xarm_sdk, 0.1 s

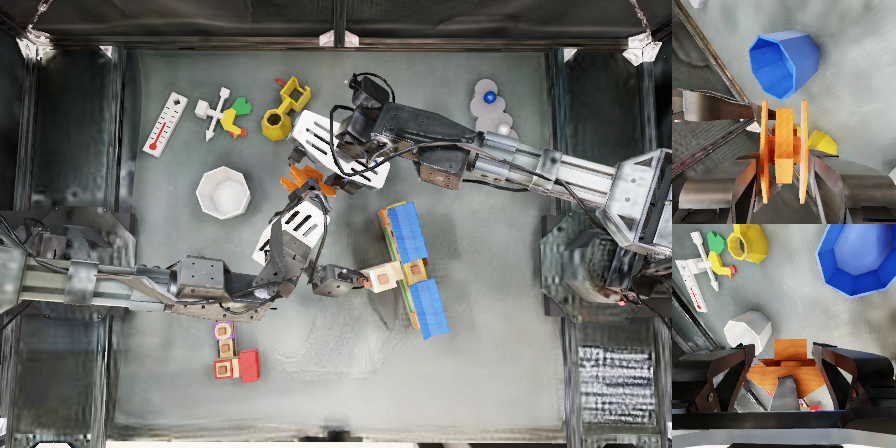R 145 44 157, -2 44 -90, -43 -81 -39, 56. L 111 52 165, 69 -24 -68, -48 56 -67, 32. Camera -8 10 864, 10 -1 -100, 1 -100 1
right.set_servo_cartesian([145.1, 43.9, 156.6, -156.3, 11.8, -22.6])
right.set_gripper_position(785)
left.set_servo_cartesian([111.1, 52.5, 165.4, -135.4, 16.1, -124.6])
left.set_gripper_position(448)

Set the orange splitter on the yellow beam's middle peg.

right.set_servo_cartesian([148.3, 41.0, 155.6, -156.6, 11.1, -22.3])
right.set_gripper_position(788)
left.set_gripper_position(259)
